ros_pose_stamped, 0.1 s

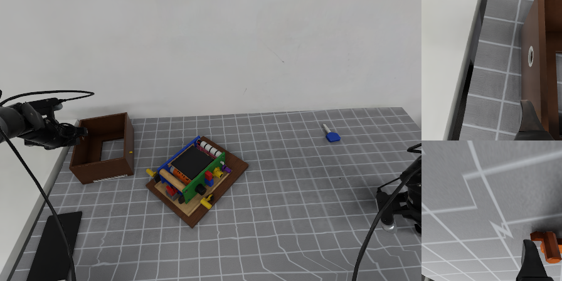R 221 -459 24, -15 -49 -86, 96 -27 -1, 31. L 452 452 106, 49 10 -87, 20 -98 1, 25. Camera 11 38 597, 66 2 -75, 0 -100 -3
right_pose: {position: {x: 0.2209, y: -0.4593, z: 0.0239}, orientation: {x: 0.768, y: 0.583, z: -0.214, w: 0.157}}
right_gripper: {position: 0.0306}
left_pose: {position: {x: 0.4516, y: 0.4517, z: 0.1057}, orientation: {x: -0.961, y: -0.100, z: -0.258, w: 0.024}}
left_gripper: {position: 0.0247}

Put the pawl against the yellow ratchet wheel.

right_pose: {position: {x: 0.2210, y: -0.4596, z: 0.0233}, orientation: {x: 0.769, y: 0.582, z: -0.213, w: 0.157}}
right_gripper: {position: 0.0260}
left_pose: {position: {x: 0.4517, y: 0.4514, z: 0.1060}, orientation: {x: -0.961, y: -0.100, z: -0.258, w: 0.024}}
left_gripper: {position: 0.0242}
